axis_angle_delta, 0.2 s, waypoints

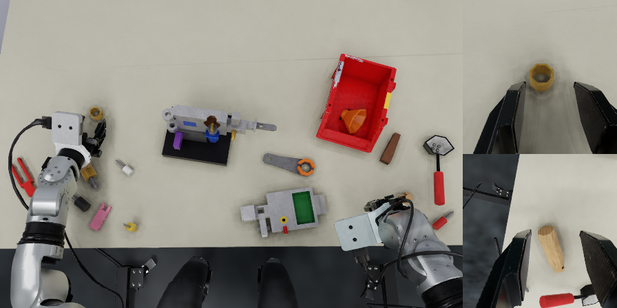R 232 -258 72, 11 3 -99, 93 36 11, 41. L 393 299 35, 86 -6 -50, -6 -100 1, 40. Camera 137 -6 823, 26 2 -97, 8 -100 0

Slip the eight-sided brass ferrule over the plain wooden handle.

right position: -0.2 -1.5 -1.4; rotation: -0.89 -0.01 0.45 10.8; gripper: 4.1
left position: 0.1 0.6 0.4; rotation: 0.34 -0.63 0.70 0.8; gripper: 4.1
